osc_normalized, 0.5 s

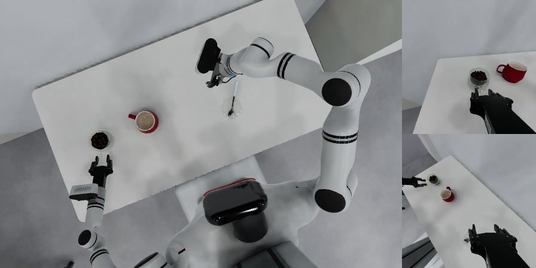R 435 -131 268, 21 22 -95, 72 -69 0, 61. L 348 388 64, 75 -26 -61, -32 -95 1, 38. Camera 229 9 1301, 4 -2 -100, -42 -91 0

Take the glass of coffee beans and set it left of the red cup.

[0.000, 0.000, 0.000, 0.000, 0.000, 0.000, -1.00, -0.262, 0.087, 0.337, 0.005, 0.002, 0.008, -0.98]
